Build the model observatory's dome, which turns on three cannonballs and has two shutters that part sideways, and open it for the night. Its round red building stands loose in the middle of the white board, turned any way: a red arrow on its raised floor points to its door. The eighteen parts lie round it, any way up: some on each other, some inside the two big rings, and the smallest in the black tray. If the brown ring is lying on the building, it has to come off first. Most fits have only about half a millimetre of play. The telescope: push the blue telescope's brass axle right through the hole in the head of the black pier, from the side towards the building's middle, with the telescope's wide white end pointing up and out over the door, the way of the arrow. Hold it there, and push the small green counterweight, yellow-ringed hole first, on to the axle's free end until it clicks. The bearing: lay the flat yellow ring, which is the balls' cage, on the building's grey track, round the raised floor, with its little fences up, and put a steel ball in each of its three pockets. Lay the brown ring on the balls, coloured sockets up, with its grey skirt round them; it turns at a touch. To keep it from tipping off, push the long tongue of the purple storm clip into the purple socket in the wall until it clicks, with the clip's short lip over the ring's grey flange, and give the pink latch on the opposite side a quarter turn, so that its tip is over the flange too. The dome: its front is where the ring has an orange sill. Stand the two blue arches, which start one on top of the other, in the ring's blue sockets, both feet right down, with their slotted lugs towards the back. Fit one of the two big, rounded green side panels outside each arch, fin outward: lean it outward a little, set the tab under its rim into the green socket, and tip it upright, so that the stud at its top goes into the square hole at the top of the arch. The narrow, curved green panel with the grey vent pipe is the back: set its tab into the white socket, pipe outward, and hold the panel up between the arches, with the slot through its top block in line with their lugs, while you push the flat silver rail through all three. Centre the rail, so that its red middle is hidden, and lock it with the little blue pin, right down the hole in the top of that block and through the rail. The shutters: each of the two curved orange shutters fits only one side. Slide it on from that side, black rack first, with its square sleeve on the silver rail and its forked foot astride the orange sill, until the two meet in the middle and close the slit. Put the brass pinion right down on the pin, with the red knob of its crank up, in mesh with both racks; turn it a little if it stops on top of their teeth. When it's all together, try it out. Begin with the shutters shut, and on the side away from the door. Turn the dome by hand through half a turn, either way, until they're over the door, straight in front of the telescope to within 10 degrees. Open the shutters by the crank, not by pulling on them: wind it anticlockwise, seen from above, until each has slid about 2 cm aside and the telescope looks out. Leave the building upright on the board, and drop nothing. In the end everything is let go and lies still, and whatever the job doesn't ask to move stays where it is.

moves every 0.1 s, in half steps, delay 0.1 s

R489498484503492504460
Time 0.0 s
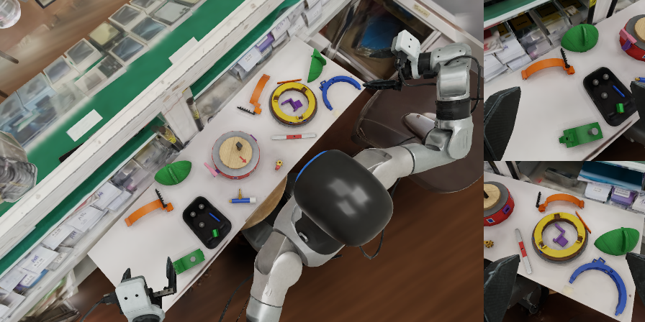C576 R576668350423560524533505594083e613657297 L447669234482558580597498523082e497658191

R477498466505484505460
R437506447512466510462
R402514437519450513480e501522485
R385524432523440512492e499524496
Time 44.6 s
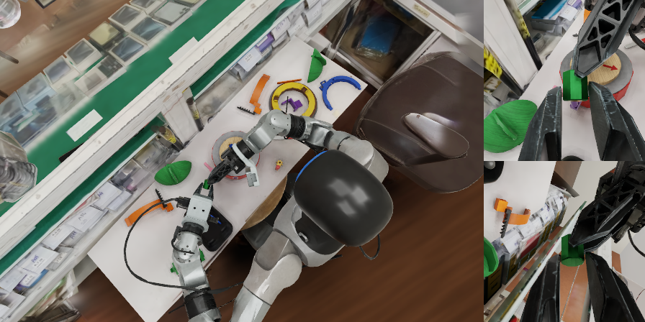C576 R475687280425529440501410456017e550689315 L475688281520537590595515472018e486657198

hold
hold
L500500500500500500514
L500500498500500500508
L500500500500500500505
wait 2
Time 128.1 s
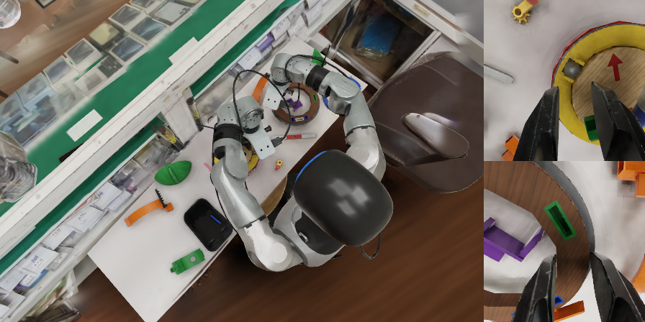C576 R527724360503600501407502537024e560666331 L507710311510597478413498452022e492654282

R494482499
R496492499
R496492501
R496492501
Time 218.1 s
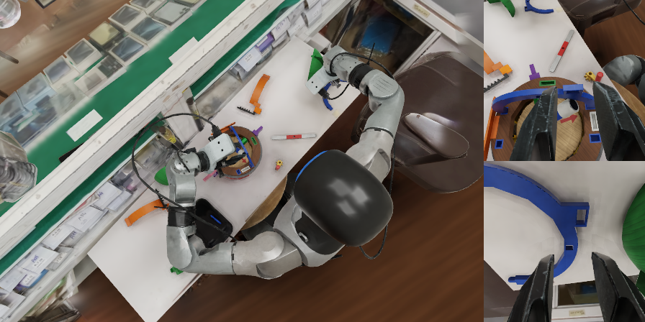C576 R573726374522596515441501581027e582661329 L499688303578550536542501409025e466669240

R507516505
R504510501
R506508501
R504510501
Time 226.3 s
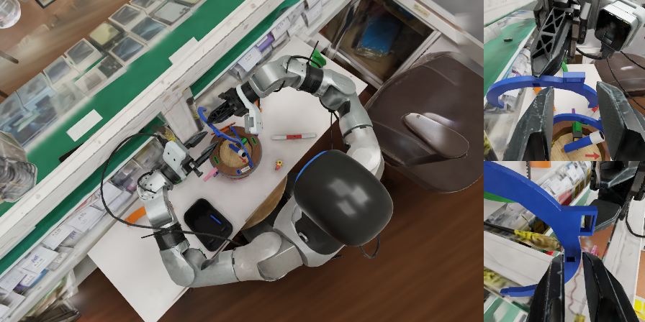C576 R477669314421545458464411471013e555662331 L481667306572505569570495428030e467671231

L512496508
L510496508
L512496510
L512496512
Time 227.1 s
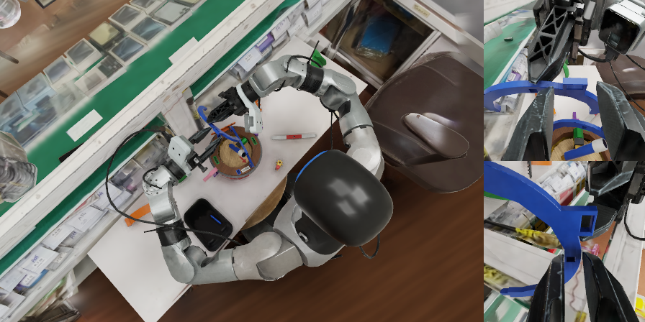C576 R477669315421546459463411471013e555662332 L483667308571505570570494429030e467672233

R499500496 L511496504
R499500496 L511496504
L511496504
R499498496 L511496502
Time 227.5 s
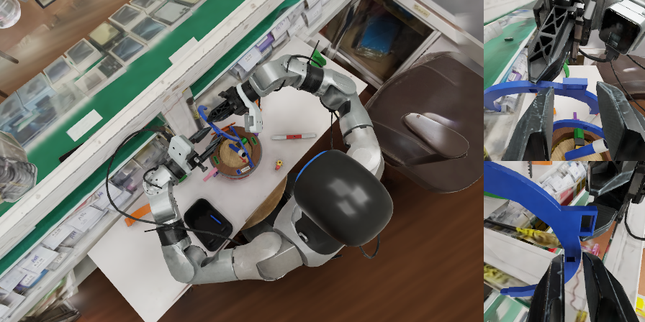C576 R477669315421546459463412471013e556661332 L483667309571506570571494429030e467672233

R499498496 L511496502
R499498496 L511496502
R499498496 L511496502
R499498494 L509496502
R499498494 L509494502
R499498494 L509496502
R499498494 L509496502
R499498494 L508496500502502502470
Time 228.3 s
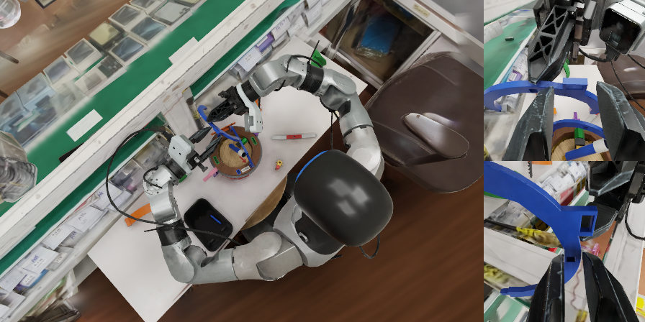C576 R477669315421546459463412472013e556661332 L483667309571506571571494430030e467672233

R501498494 L510496500502502502470
R501498494 L510494500502504502482
R499498494 L508494500502504500482
R499498494 L508496500502504500483
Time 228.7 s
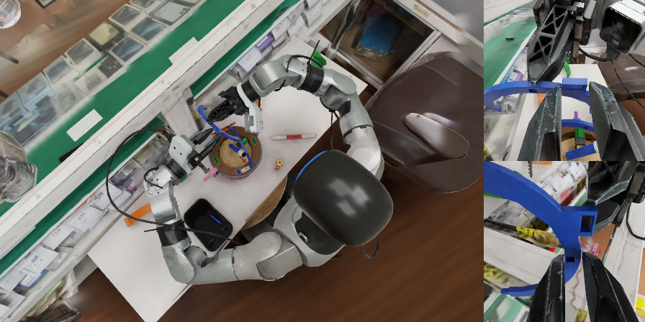C576 R477669315421546460463412471012e556661332 L483667309570506571571495430018e467672233

R499500494 L508494500
R499498494 L508494500
R499498494 L508496500
R499498494 L508496500
R499498494 L508494500
R499498494 L508494500
R499498494 L508496500
R499498494 L508496500
R499498494 L508494500
R499498494 L508496500
R499500494 L506496501
R499498494 L508496500
R499498494 L508496500
R499498494500500500514 L508496500
R499498494500500502508 L508496500
R499500496500500500505 L506496501
R501502504
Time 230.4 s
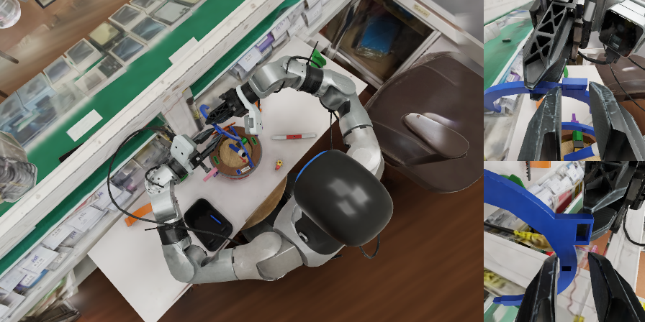C576 R477669313421545458464411471021e555662331 L484667309572506570570495429018e467672233

R501502506
R501502506
R501502504
R501502504
R512496508
R519492513
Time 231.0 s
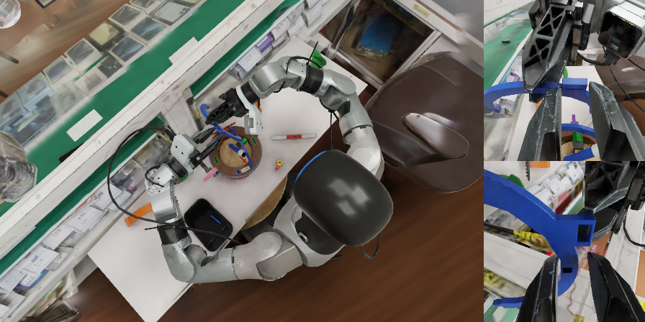C576 R477669314421545458464411471021e556662332 L484667309572505569569495428018e467672233

R521490512
R514496510
R512496508
R514496510
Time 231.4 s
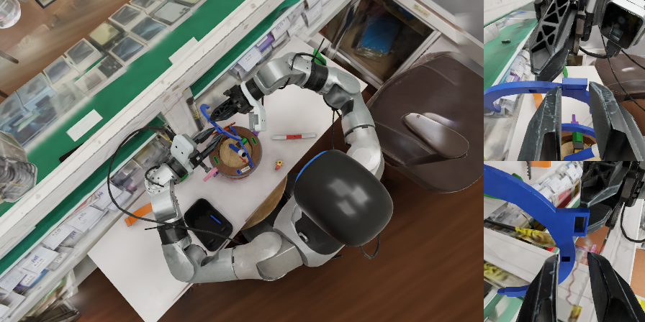C576 R479667315421545459464411471021e558661332 L484667309572505569569495428018e467672233

R514496510
R512498510
R512500510
R512500510
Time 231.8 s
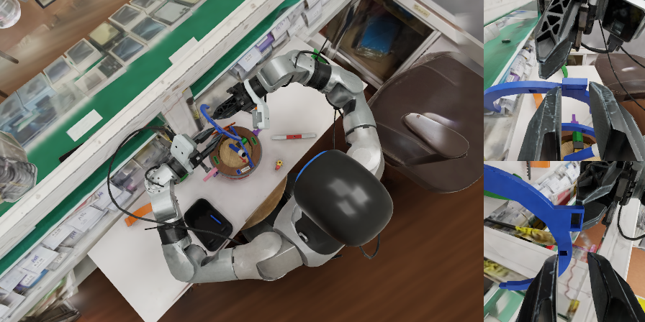C576 R481666316421545458465411471020e559660332 L484667309572506569569495428018e467672233

R510500510
R507502507
R505504505
R503504506
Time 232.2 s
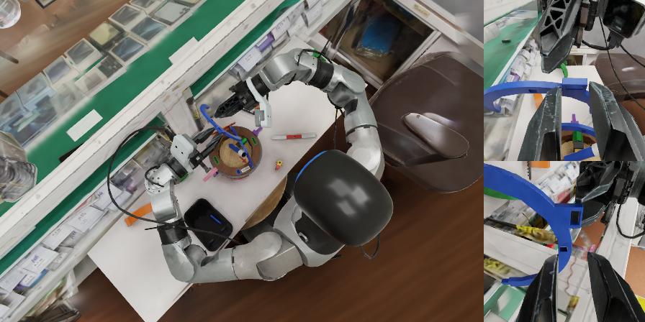C576 R482665316421545458465411471020e560660332 L484667309572506569569495428018e467672233

R503504506
R502504508
R501504506
R501502504
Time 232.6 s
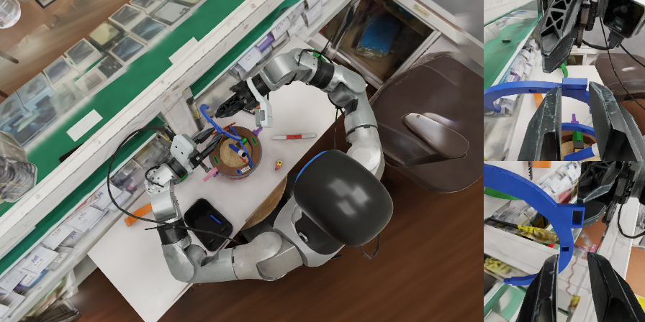C576 R483665316421545458464411471020e561660332 L484667309572506569570495428018e467671233

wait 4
R519504513491504496500 L504498497493502507490
R537508523482508491500 L506498497485506515490
R555520534466514484500 L516510489475516527490
R562530535453518478500 L524528479466526533490
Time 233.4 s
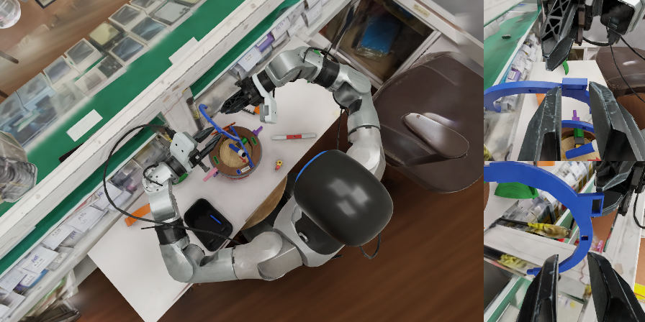C576 R487667321421546460458411480020e565660332 L485665309573513568568497427018e466669234

R563536531445520478500 L527556468466530537490
R561534529441522479500 L529574462471534538490
R558536528441522479500 L526584465480528532490
R558534526439522481500 L523580471491522528490
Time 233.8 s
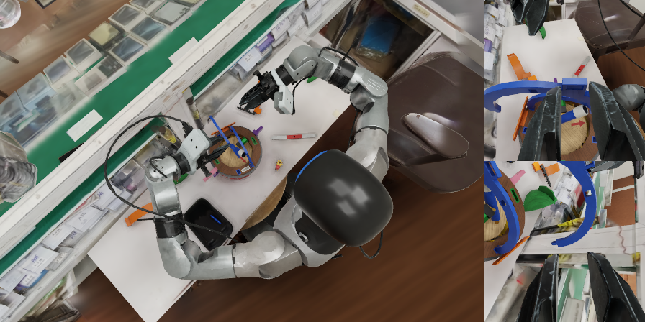C576 R499675327422544456445418515020e575662331 L489674304577540550555497417018e465664236

R556534524439522481500 L518572478497512519490
R556532524440522483500e535522483 L513564485499508515490
R553530522438522483500e533522481 L509546494500504508490
R553526522438522485500 L506536497
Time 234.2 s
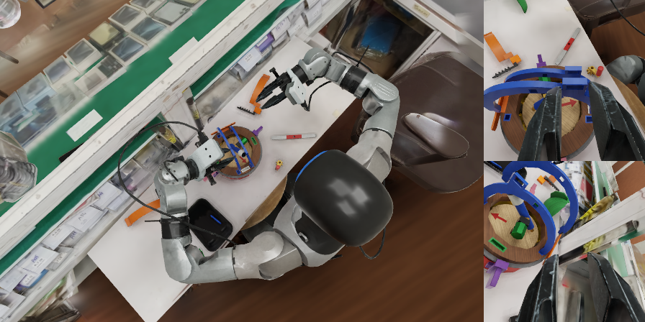C576 R510682332420537452441438551020e582665328 L492686300575550542549501413018e466667234

R553524520439520487500 L506522499
R555526520438520485500 L506512499
R548524517444518486500 L504506501
R543522514449514487500 L504506499
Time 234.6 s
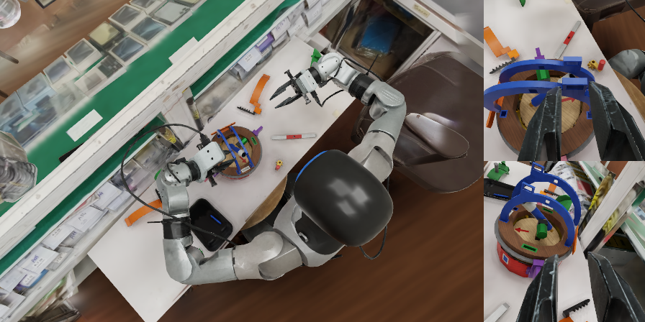C576 R519687335417526451445468577020e587668325 L492689299575551542548501413018e466668234

R537520511457512490500 L504506499
R532520508463510489500 L504504499
R523518504472506491500 L502504500
R516516501478506492500
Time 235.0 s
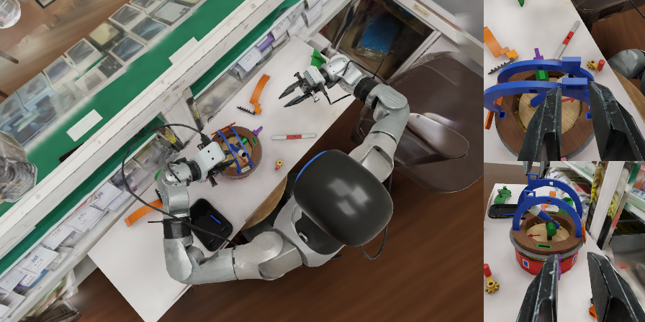C576 R525690338414519452450492586020e589669323 L492689299575551542548501412018e466668234

R510512500487504494500
R506510497493500495500
R504506497
R504506497
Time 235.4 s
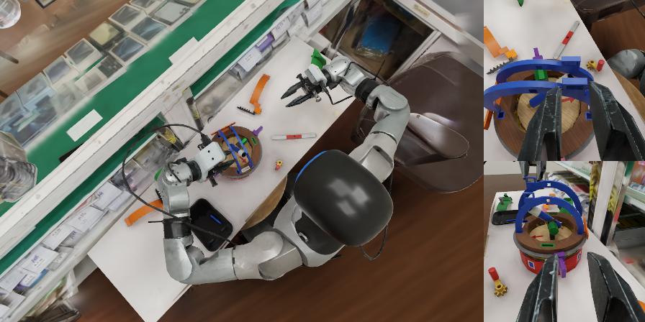C576 R526691338414517452451499587020e590669323 L492689299575551542548501412018e466668234

R502506498
R502506498
R502504498
hold
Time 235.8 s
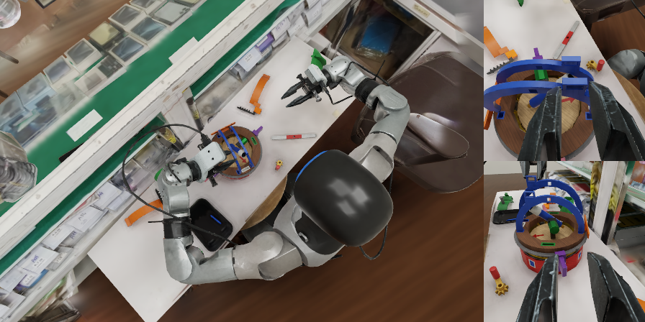C576 R527692338414517452451500587020e590669323 L492689299575551542548501412018e466668234

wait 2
L496500501
L494500501
L494502499
L498504498
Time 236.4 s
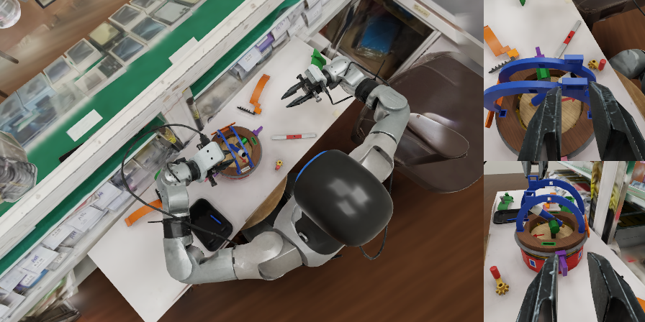C576 R527692338414517452451500587020e590669323 L492689300575551542549501413018e466669234

L500506500
L500508500
L500506500
L500504498
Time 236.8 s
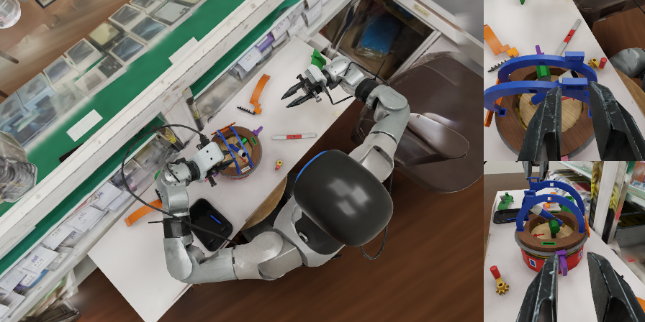C576 R527692338414517452451500587020e590669323 L491690300575551542548501412018e466669234

L502504498
L502504500
L500504500
hold
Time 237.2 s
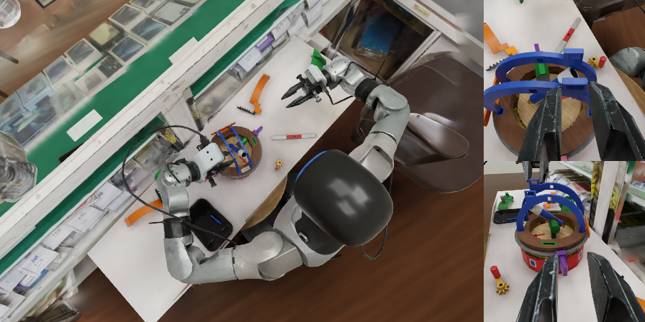C576 R527692338414517452451500587020e590669323 L491691299575551542548501412018e467669234

L500504500
L502504500
Le498490498
Le498490498
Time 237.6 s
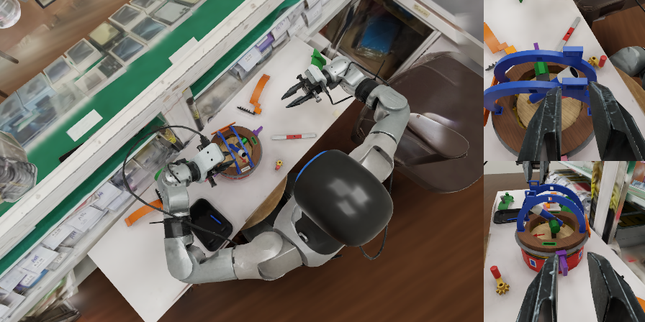C576 R527692338414517452451500587020e590669323 L491692299575551542548501412018e467670234

hold
L500494500
L498494500
L498494500
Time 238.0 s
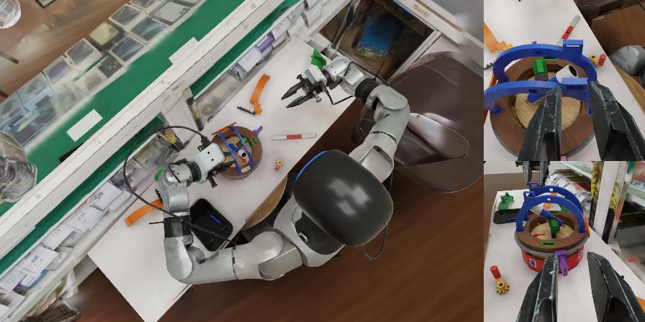C576 R527692338414517452451500587020e590669323 L492693299575551541548500412018e466669234

L498496500
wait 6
L500500500
L500500502
L502502502
L502504502
L502504500
L502506500
L502506500
L500508500
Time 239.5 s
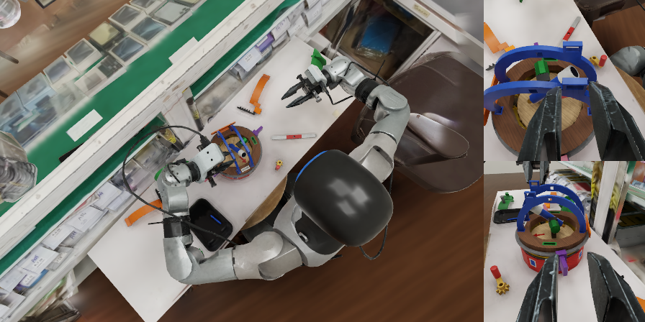C576 R527692338414517452451500587020e590669323 L491692299575551542548501412018e466668234

L500512500
L502516500
L502514500
L502510502
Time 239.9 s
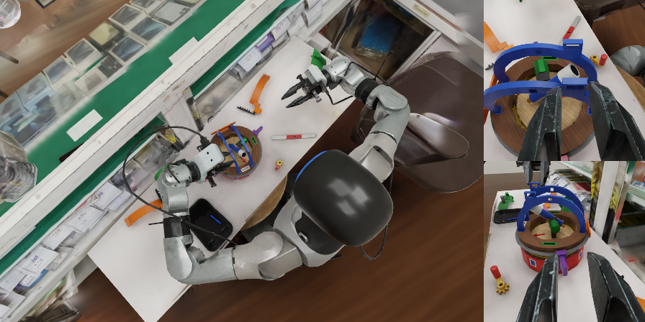C576 R527692338414517452451500587020e590669323 L491693299575551542548501412018e466669234

L502508500
L502508500
L502506500
L502506500
L502504500
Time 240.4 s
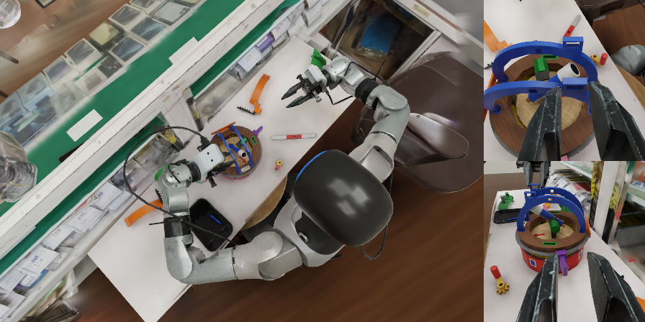C576 R527692338414517452451500587020e590669323 L491694300575551542548501412018e466669234

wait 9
L498500500500500500514
L498500502500500500509
L500498500500502500506
L498496500
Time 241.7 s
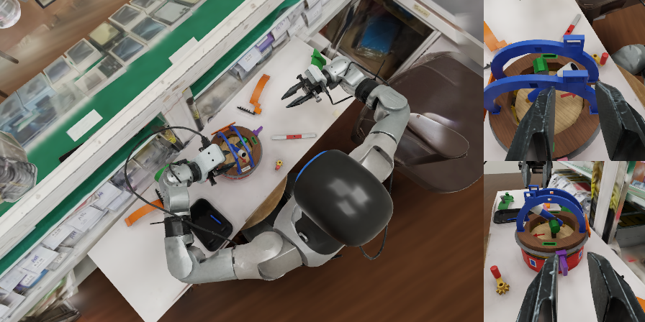C576 R527692338414517452451500587020e590669323 L492694300575551542548501412028e467670234

L491490496
L484484491
L473474485
L462466483
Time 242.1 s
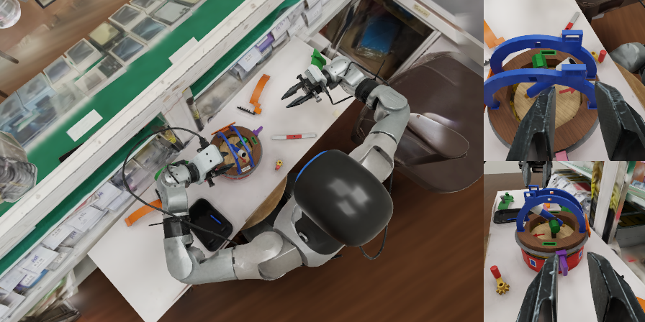C576 R527692338414517452451500587020e590669323 L490694298575552541548500412027e466669234

L471470489
L487480496
L496488501
L498490502
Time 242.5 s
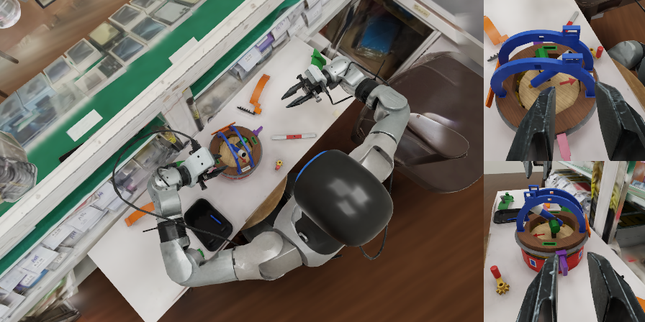C576 R527692338414517452451500587020e590669323 L486691296576551541547500412027e466668233

L498490502
L498490502
L498492500
L498494500
hold
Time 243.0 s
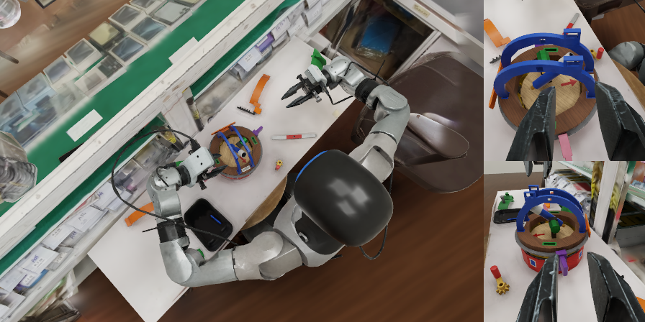C576 R527692338414517452451500587020e590669323 L486690297576551541547501412027e466667233

hold
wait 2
L482500493498488500495
L463498487496476499495
L453512487491454496500
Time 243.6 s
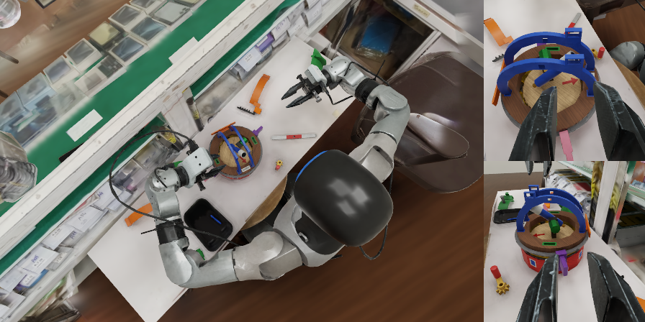C576 R527692338414517452451500587020e590669323 L484690296574551544551501414024e466666231

L451524491487440494500
L454534493483432495500
L455534497483430495500
L454538495481430496500
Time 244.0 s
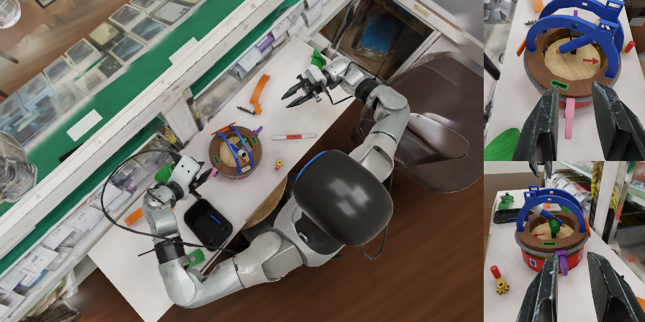C576 R527692338414517452451500587020e590669323 L474694294554555563578494438023e468663222

L454540493479430498500
L451542487478432500500
L450544483476432501500
L447544480474430503500
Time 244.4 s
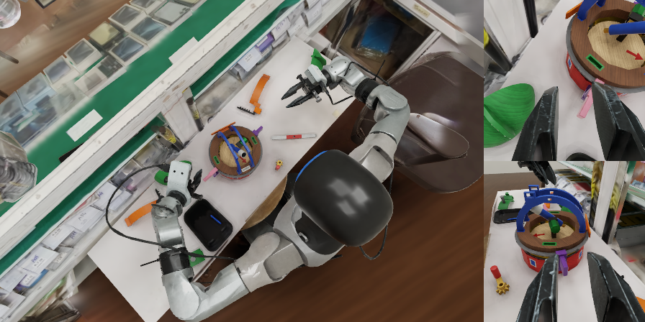C576 R527692338414517452451500587020e590669323 L465700292524563574597489478023e470660217

L445546478473430505500
L448544475475436507500e497524505
L450540475477442506500e496532509
L457530480481454508500
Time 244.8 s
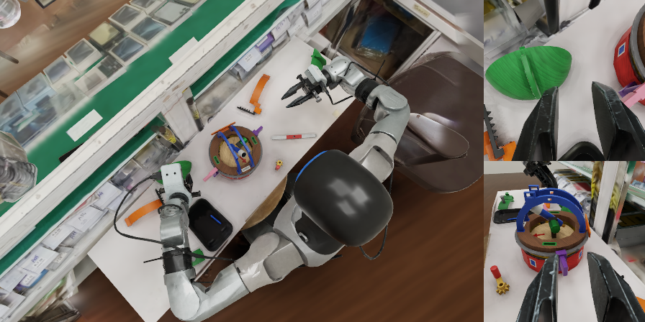C576 R527692338414517452451500587020e590669323 L456707289493574567598492520023e471660217

L460524481483460507500
L469524486487470507500
L474524491489476504500
L484518493493488503500
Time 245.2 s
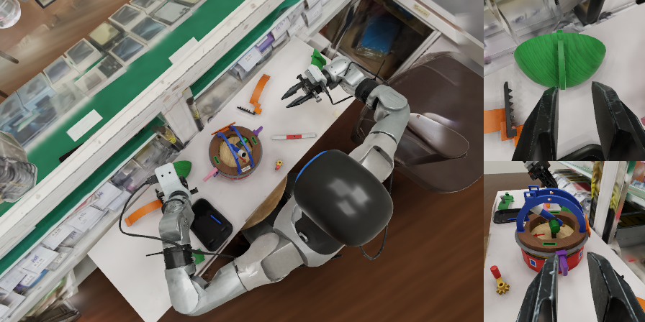C576 R527692338414517452451500587020e590669323 L450710288476578558591498541023e470664219

L495514493494494501500
L497510493
L498508492
L501508494
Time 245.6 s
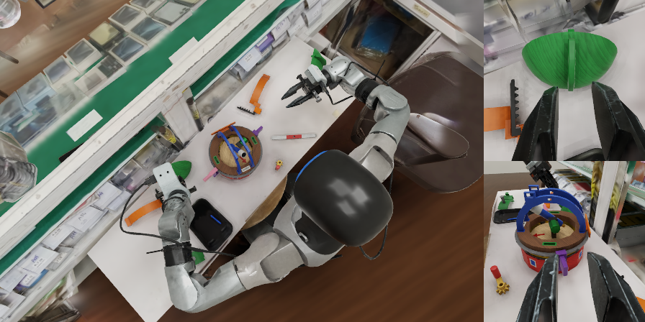C576 R527692338414517452451500587020e590669323 L448711287473579555589500545023e469666220

L501508494
L499508494
L501506496
hold
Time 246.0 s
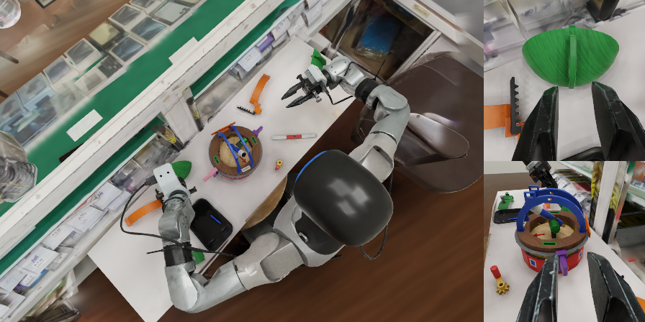C576 R527692338414517452451500587020e590669323 L448712287473579555589500545023e469666220

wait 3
L494510509
L491518516
L487522519
L487518515
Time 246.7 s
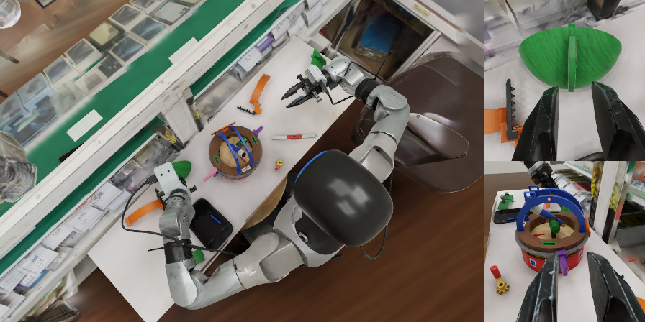C576 R527692338414517452451500587020e590669323 L448715288473580554589500545023e469668222

L489514514
L492508512
L494502509
L496502511
